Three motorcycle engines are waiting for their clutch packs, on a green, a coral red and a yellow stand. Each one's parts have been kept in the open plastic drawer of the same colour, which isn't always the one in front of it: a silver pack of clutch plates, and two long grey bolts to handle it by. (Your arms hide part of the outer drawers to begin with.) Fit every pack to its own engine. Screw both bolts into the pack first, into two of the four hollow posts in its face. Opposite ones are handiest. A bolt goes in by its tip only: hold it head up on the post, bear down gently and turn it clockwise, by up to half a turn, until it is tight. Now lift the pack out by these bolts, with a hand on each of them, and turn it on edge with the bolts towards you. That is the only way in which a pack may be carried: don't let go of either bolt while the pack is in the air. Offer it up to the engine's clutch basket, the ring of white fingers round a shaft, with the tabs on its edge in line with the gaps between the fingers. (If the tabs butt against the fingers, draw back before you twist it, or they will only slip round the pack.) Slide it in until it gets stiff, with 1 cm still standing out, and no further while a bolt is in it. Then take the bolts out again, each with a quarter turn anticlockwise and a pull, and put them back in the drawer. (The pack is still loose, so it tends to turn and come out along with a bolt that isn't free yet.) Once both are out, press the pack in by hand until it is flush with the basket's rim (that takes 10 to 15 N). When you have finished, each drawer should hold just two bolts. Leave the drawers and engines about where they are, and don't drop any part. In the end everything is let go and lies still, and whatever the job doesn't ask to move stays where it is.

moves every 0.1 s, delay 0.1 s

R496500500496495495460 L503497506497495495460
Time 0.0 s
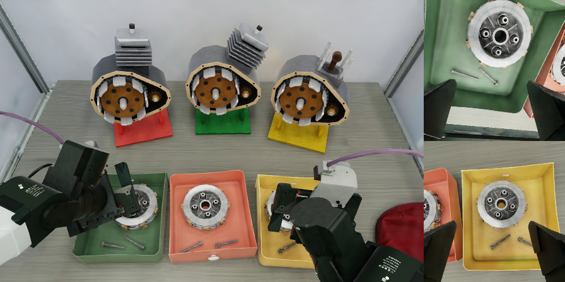C553 R547639313506550586599508489092 L452648315500587549593482531093

R492501499493489490460 L506495513494490491460
R487500499490484486460 L509491519491485486460
R484497499489481484466 L512486523491482484476
R484497498489479483471 L513484522491481482480
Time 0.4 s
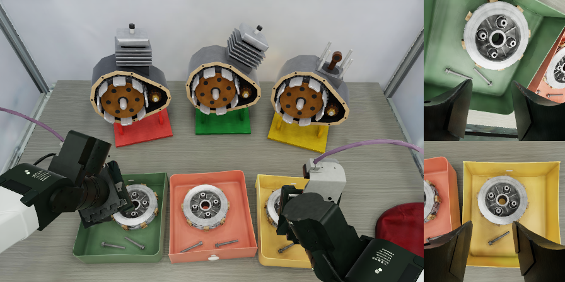C553 R544640312502557582600498499037 L453648320503591542588477543040

R485498497488478483485 L514484519490481482490
R486500496488477483500 L514486518489481482500
R486500496488476483500 L514486518489481482500
R485500496488475484500 L514486518489481482500
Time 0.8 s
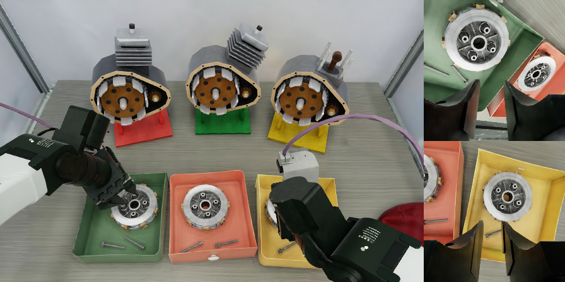C553 R539641312496567574597485519021 L457645327511593534574470560031

R485500495488475484500 L513486518488481481500
R485500495488474485500 L510488512492486486500
R485500495488474486500 L506491506494491491500
R486500495488474487500 L504493499497496495500
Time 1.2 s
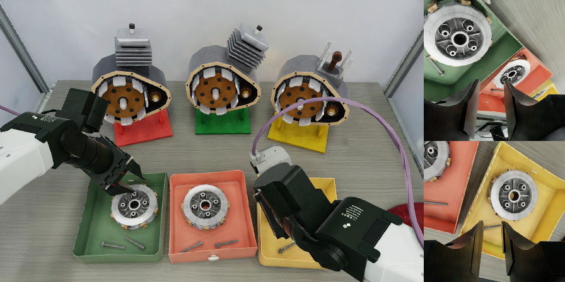C553 R535641312490576564588476542021 L459643331518594527560467573031

R485501494488473487500 L502493500499498497500
R485501494488473488500 L501493502
R485502493488472489500 L500493502
R485502493488472490500 L500494502
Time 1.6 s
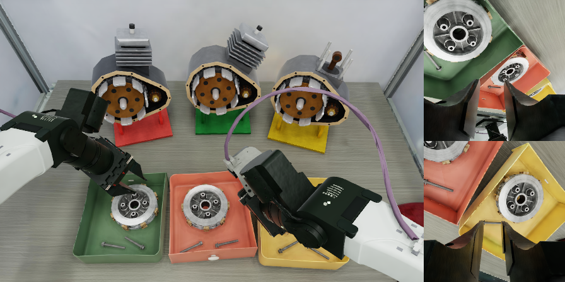C553 R530642311486585551573474563021 L460643331519594526558467574031

R484502493488472491500 L499496502
R483503493488471492500 L499498501
R483504493488471493500
R483505492487470495500
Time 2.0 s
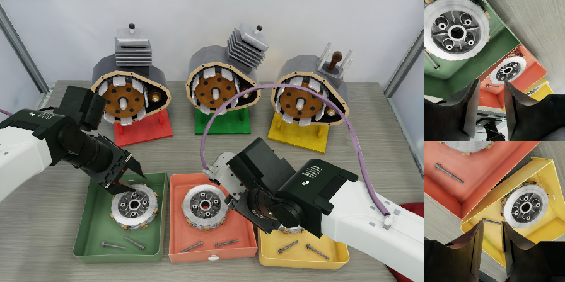C553 R527643311483590539556477579021 L460642331520594527558467575031

R482505491487470496500
R481506491487470497500
R481506490487470498500
R482508490487470499500
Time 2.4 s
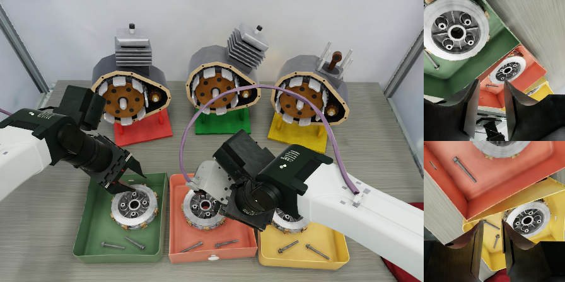C553 R522646310479595523534485593021 L460641331520594527558467575031

R481509489486470500500
R480513488486470502500
R480515488485470503500
R481522486486472504500
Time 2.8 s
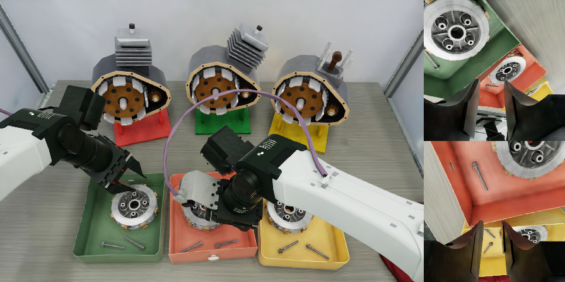C553 R516651309476597504506497600021 L460641331520594527558467575031

R482524487488475504500
R484523487490480505500
R487520490493485505500
R488516491495490505500
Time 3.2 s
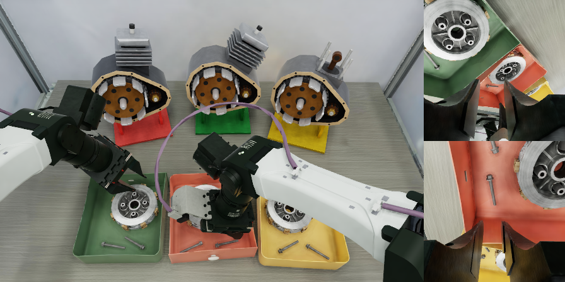C553 R513658307475596490489507599021 L460641331520594527558467575031

R489515492497492504500
R491515491497494503500
R492515491497495502500
R493515491497496502500
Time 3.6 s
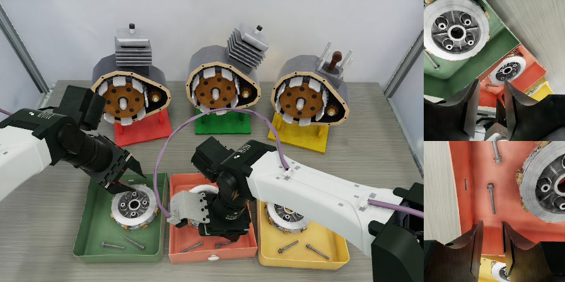C553 R512661307474596489485507599021 L460641331520594527558467575031

R493514492497496502500
R494514492497496502500
R494511492497496502500
R495509491497496502500
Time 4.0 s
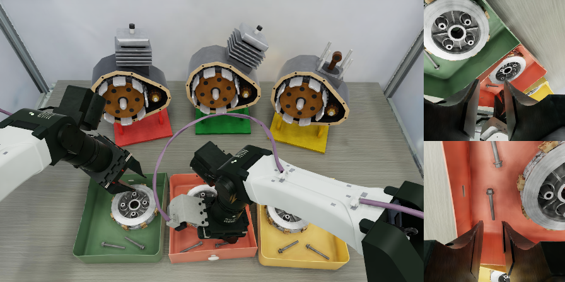C553 R511664307474596489485507599021 L460641331520594527558467575031

R495506491497496502500
R495505491497496502500
R496504491496496502500
R496504491496496502500
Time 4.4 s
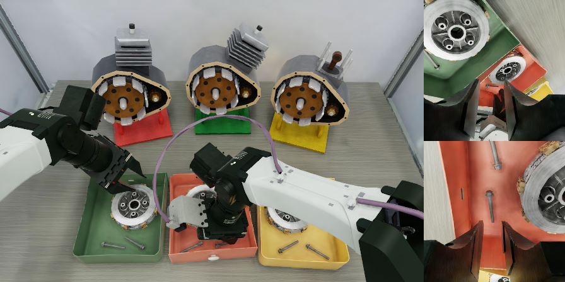C553 R511665307473596489484507598021 L460641331520594527558467575031

R497504492497497501500
R498503494498498501500
R499502496
hold
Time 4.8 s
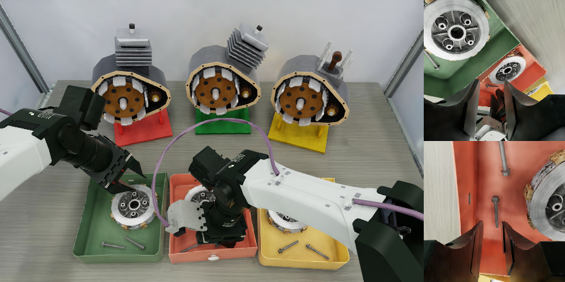C553 R510666305473595486481509598021 L460641331520594527558467575031

hold
R500498502
R500498502
R500498501
R500498501
R500498501
R500499501
R500499501
hold
R502504503
R504509504500500500500
R504509504
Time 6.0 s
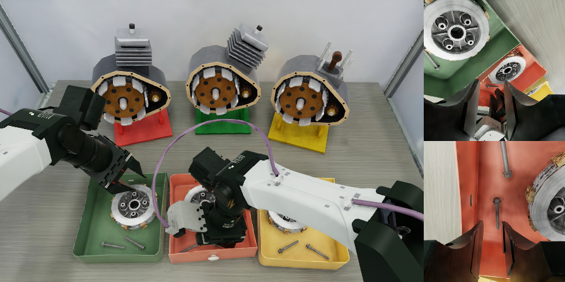C553 R509666305472595486481509598021 L460641331520594527558467575031

R505512503500499499500
R505513502500498499500
R505516502
R506517502
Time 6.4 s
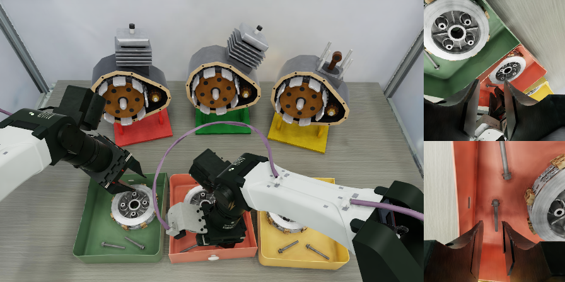C553 R510668305472595486479508597021 L460641331520594527558467575031

R506516503499498499500
R506515504
R505513504
R505511503
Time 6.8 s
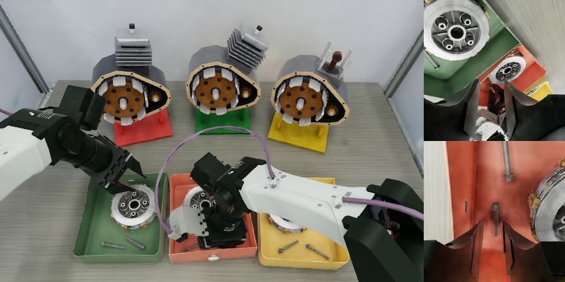C553 R510671305472595485477509597021 L460641331520594527558467575031

R504508502
R504506501
R504506501
R505506501
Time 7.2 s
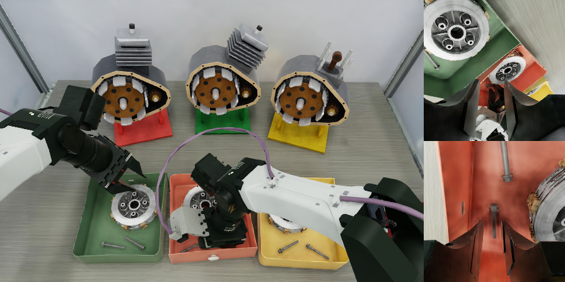C553 R510672306472595485477508597021 L460641331520594527558467575031

R504506501
R504505500
R504505500
R504505500
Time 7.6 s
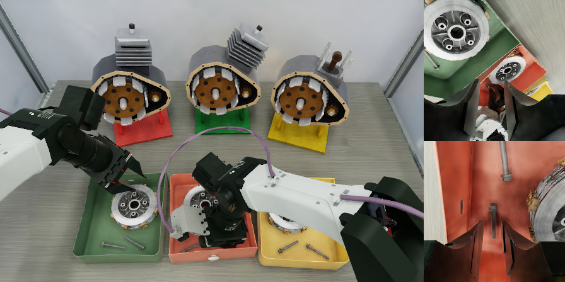C553 R510672306471595484477509597021 L460641331520594527558467575031

R504505500
R504505500
R504505500
R504505500
R504505500
R504505500
R504505500
R504505500500500498479
R504505500500500498479
R504504498499500497487
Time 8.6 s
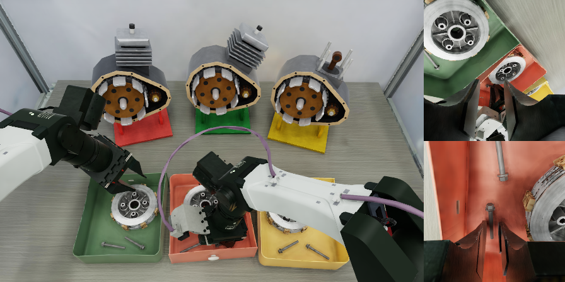C553 R510672307470594486477507597005 L460641331520594527558467575031

R505504494498500496495
R505504494498500497495
R504504494498500497495
R504504494498500497495
R505504494498500497495
R505504494498500497495
R505504494498500497495
R505504494498500496495
R505504494498500496495
R505504494498500497495
R505504494498500497495
R504504494498500497495
R505504494498500497495
R505504494498500497495
R505504494498500497495
R505504494498500496495
R505498494498500496495
R505492495498500496495
R503481497498500497495
R503471499498500497495
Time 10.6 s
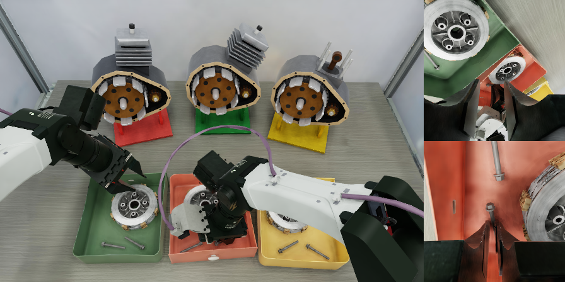C553 R510672307471595486477508597005 L460641331520594527558467575031

R502463502500502501495
R497456509503504506495
R494456514506508513496
R490453517509511520495
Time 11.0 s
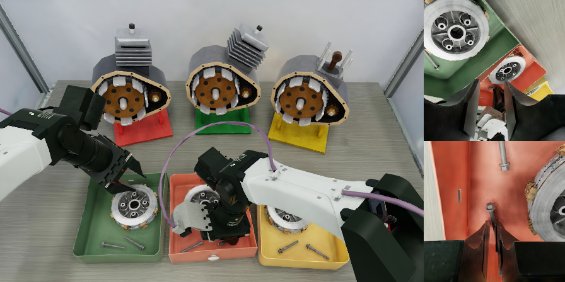C553 R513670307474595483479512597005 L460641331520594527558467575031

R485451519511513525496 L515498500495499497500
R482454518511514528496 L530495500491497493500
R478460517509511525496 L533495500489497493500
R476462519509512525496 L542498495485497491500
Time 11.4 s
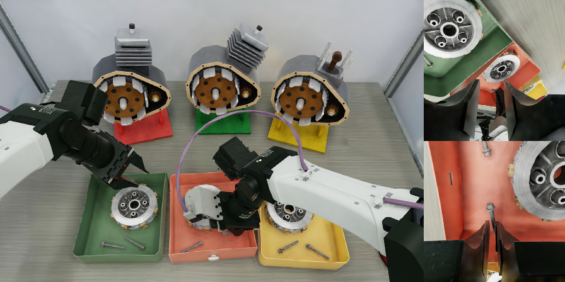C553 R515664311460591493489503599005 L463639334522594527555465576031

R474460521510512527496 L544500490481496490500
R477461518510510524496 L536500490483496492500
R476456522511511526496 L538499490482495491500
R473453525512511528496 L540498489481495491500
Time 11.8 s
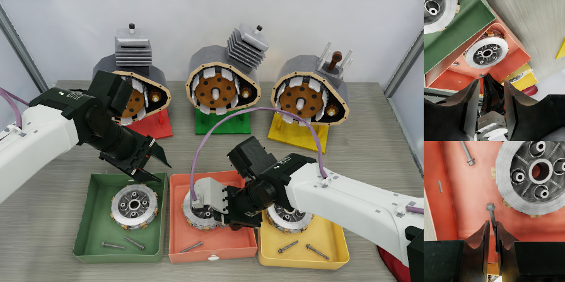C553 R513662314446584503501497600005 L476637334531594516549470581031

R475457521511510525496 L535499490483495492500
R476455522511510526496 L538499490482496492500
R475452523512510526496 L536500488481496492500
R476452523512509525496 L535498490482496492500
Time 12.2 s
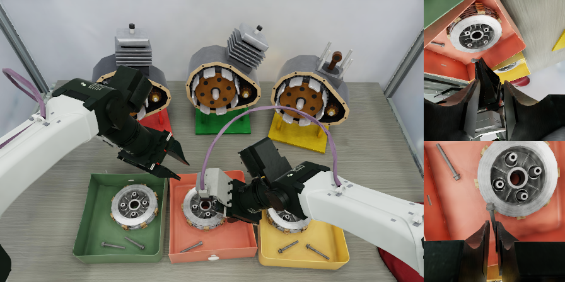C553 R511661318436575514512492599005 L486635335538592507543475587031

R477450523512509525496 L533504489484497493500
R477449523512508524496 L527508487485497495500
R478450521512508523496 L523510488487498496500
R480451519511507522496 L520509490489498497500
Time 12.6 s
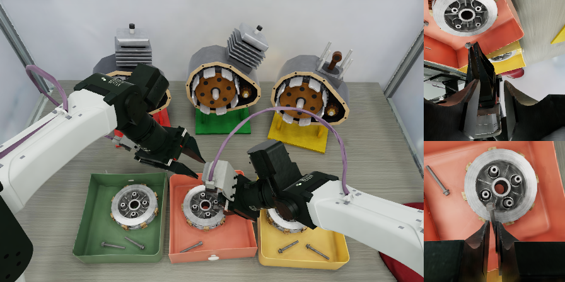C553 R510659322429566524523490597005 L494635335543590500539481590031

R481453516511505519496 L515508491491499498500
R482452516511504519496 L511506492493500499500
R483451516511504519496 L508505493495501499500
R484451516511505519496 L506504493495501499500
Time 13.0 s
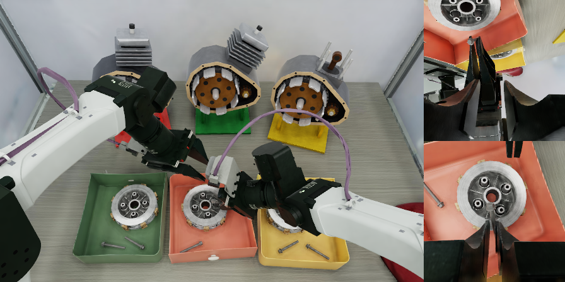C553 R508657324425559530529489595005 L496636334545589497537484592031

R484450516512505520496 L506505493495501500500
R484449516512505520496 L505505493495501500500
R485451514511504517496 L504505493496501500500
R486451513511503514496 L502504493497501500500
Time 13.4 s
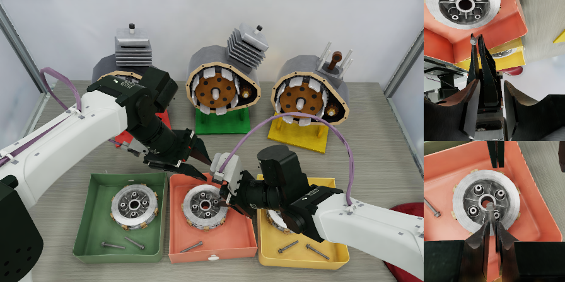C553 R507657326423553535535489593005 L497637334545589496537486592031

R487453511510501512496 L500502495
R488456509509501511496 L499502496
R489458508509500510496 L499502497
R490459508509500510496 L499502498
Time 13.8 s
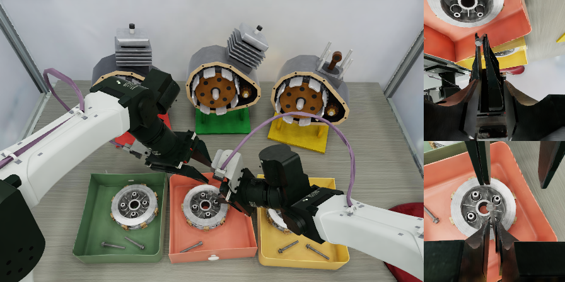C553 R506654327421549537537489592005 L498637333546589494538487592031

R491462507508500508496 L499502498
R492471505506500506496 L499502498
R494484503503499504496 L499502498
R495493502
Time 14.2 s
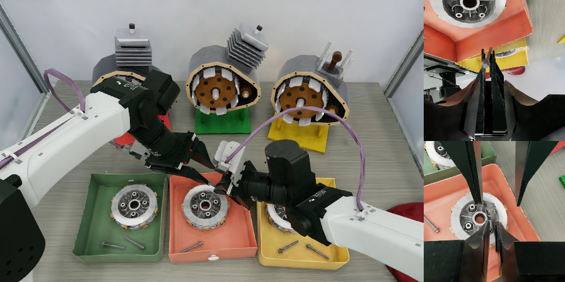C553 R505645329419541542539485591005 L498638332545589493538488592031

R498498502
L500498501
R499502500 L500498501
R500504499 L500498501
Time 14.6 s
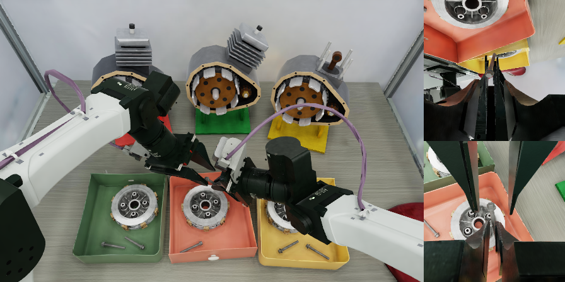C553 R504644329418539541538484591005 L498638332545589493538488592031

R501506499 L500498501
R501505500 L500498501
R501505499 L500498501
R501505499 L500498501
R501505499 L500498501
R501505499 L500498501
R501504499
R501503499
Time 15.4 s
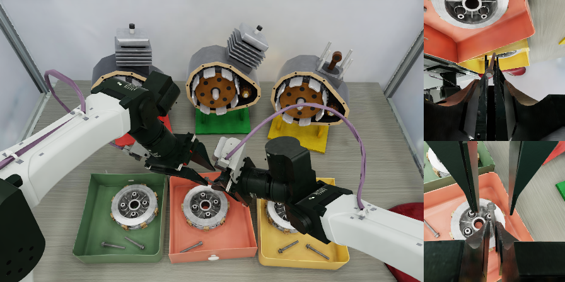C553 R504644329418539541538485591005 L498638332545589493538488592031

R501502499
R500502499
R501502499
R501502500
R501502500
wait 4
L501502500502499499500
L503506499503499498500
L504510497504498497500
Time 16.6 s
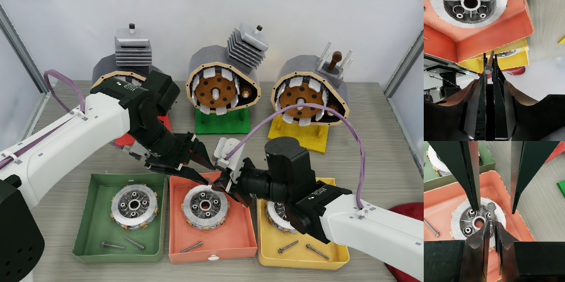C553 R504645329418540541538485591005 L498638332546589494538487592031

L504512497503498497500
L505512499503498497500
L505510501504498497500
L506510501504498497500
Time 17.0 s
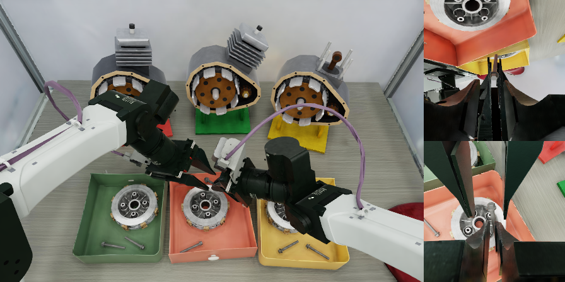C553 R504645329418540541538485591005 L498640330548588497536483592031

L505510500504498497500
L504507501503498497500
L503505502502498498500
L502503503
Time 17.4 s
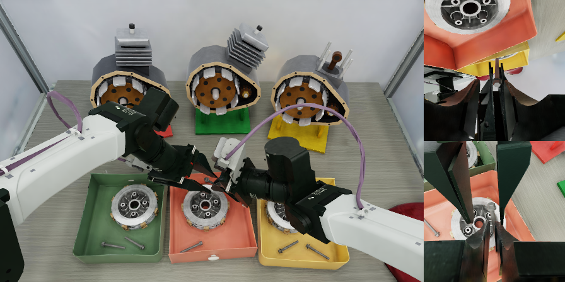C553 R504645329418540541538485591005 L499642330550587501534479592031

L502503502
L501504500
L500504499
L500504499
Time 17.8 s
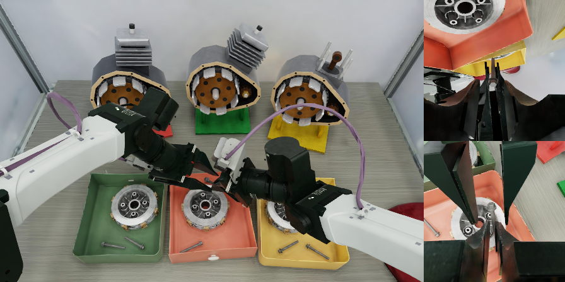C553 R504645329418540541538485591005 L500642330551586502533478592031

L500503499
L500502499
hold
hold
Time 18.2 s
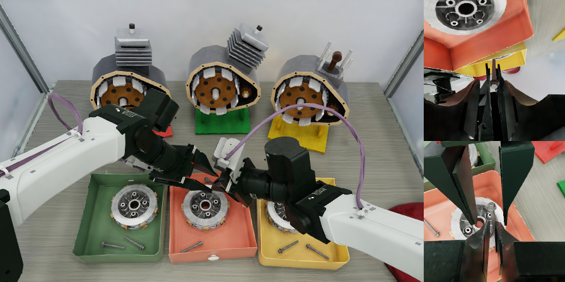C553 R504645329418540541538485591005 L500643330551586502533478592031

hold
hold
hold
L500500500500500500469
L500500500500500500469
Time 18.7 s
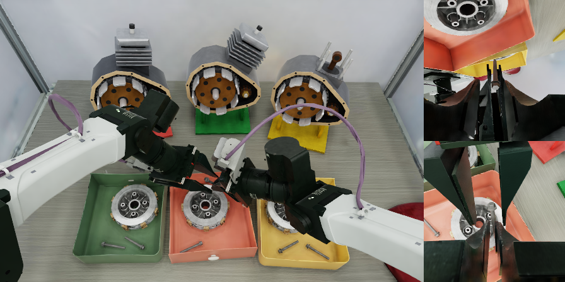C553 R504645329418540541538485591005 L500643330551586502533479592026

L500500500500500500479
R501499502 L499501499499501501491
R501499502 L499500499499501500491
R501499502 L499500499499501500491
R501499502
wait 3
R500499501501501500514
R500499501501501500514
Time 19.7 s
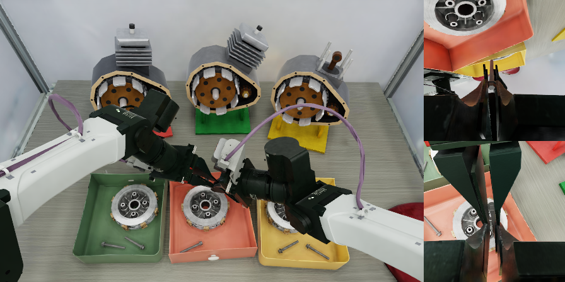C553 R504645329417540539537486592005 L500643330551586503533478592009

R500499501501501500513
L501499502
L501500502
L501501502
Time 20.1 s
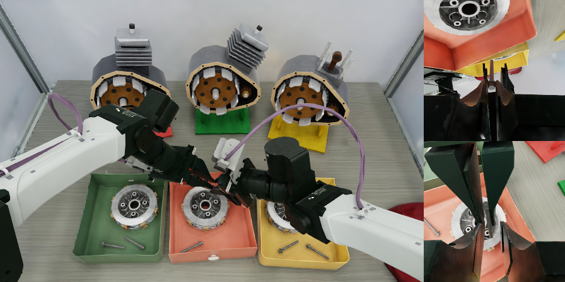C553 R504645329418540541538485591018 L499643330550586501534479592009

L501501502
L502501502
L502501501
R513494494 L502501501
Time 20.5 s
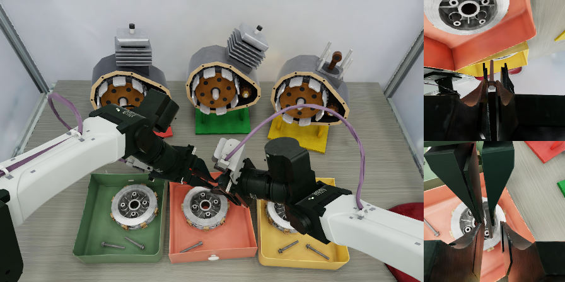C553 R504645329418540541538485591018 L500643330550586501534479592009

R526489489500501500500
R525488488 L500500502
R530485486500501501500 L501503503502501506491
R532490482499501500500 L502505503502503511491
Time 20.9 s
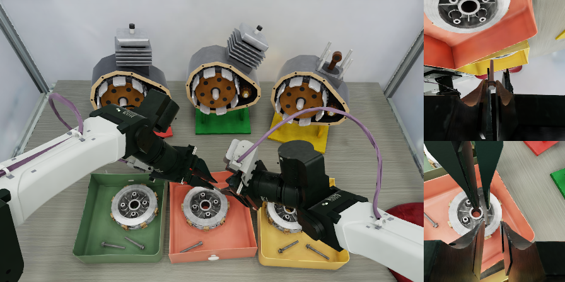C553 R511642328420539545542483589018 L500643329551586500534479592009

R538498477497502499500 L502506503503504516491
R541499476496503499500 L502508498503506519491
R540497476497503500500 L499510494503507521491
R541499475496503500500 L496512494503507522491
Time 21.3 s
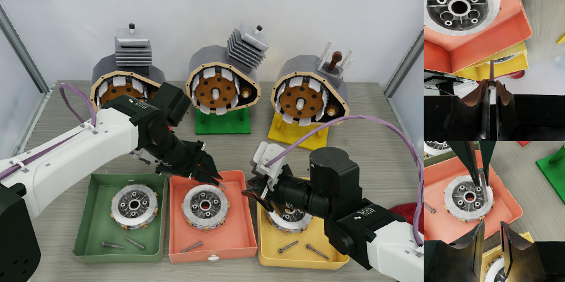C553 R524639324424538553550482584018 L504642331542591501540480589009

R527502479496500499500 L492511495502505518491
R526503478495499499500 L491511495502505519491
R528504477495499499500 L491511496502506520491
R536506473494501500500 L494509497503507522491
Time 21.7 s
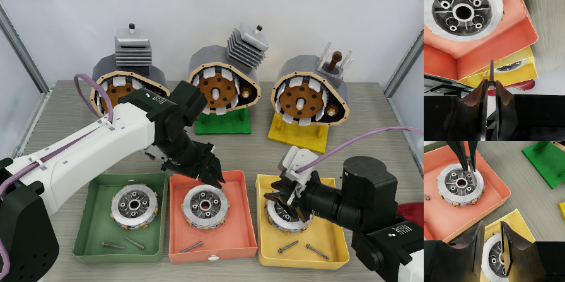C553 R534637321428537558555481581018 L504644331532595501546484587009

R528504477495500500500 L494509496502506518491
R523504476495499500500 L491510494502505518491
R519507477494498500500 L489509494502505518491
R522508476493499500500 L490507497503505518491
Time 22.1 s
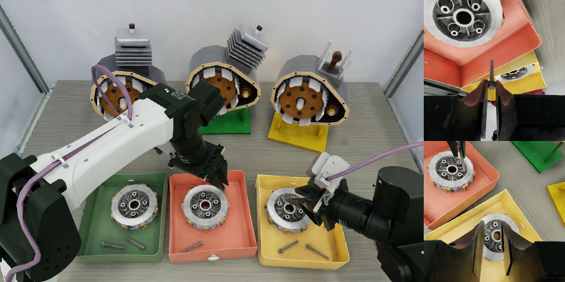C553 R545635317432537564561480577018 L506645331520598501552488584009

R521506478494499501500 L492506497503505517491
R514506478494497501500 L491507495502505516491
R504507481494495502500 L490508496503506520491
R497508484494494502500 L491509497504508525491
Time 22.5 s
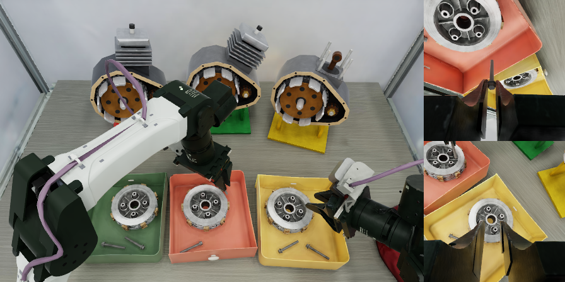C553 R554635314437538568566480573018 L508646331510599503557492582009

R493507486495493502500 L491511497503508523491
R493506488495494502500 L489514494502506520491
R493506489495494502500 L482514493501504517491
R494505490495495502500 L482510497502502514491
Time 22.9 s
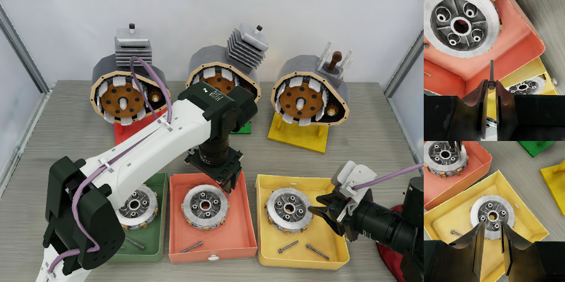C553 R554636313436539566564481574018 L510649331497600504563498578009

R495504491496495502500 L485510499503503512491
R496503494497497502500 L488509498502503511491
R498501497 L489508498502503510491
L490506497502502509491
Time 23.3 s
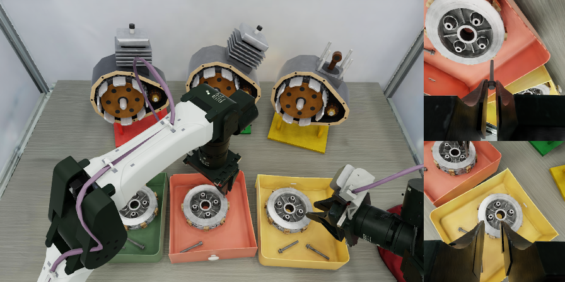C553 R552637311432540562562484577018 L509651331494600505563500578009

L490504498502502508491
L490502498502502507491
R501499502 L490502498502502507491
R501499502 L491502498502502507491
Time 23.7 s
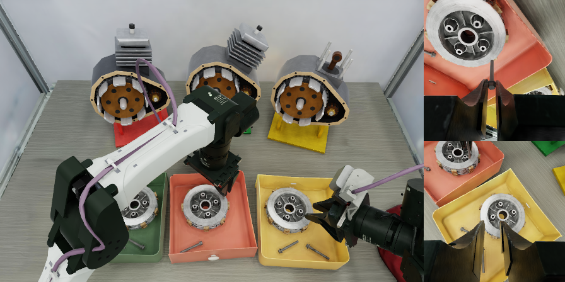C553 R552637310432540561561485578018 L508651331492600506563500577009

R501499502 L492502497501501505491
R501498502 L494502498500501504491
R501498502 L496501499
R500498501 L498499500
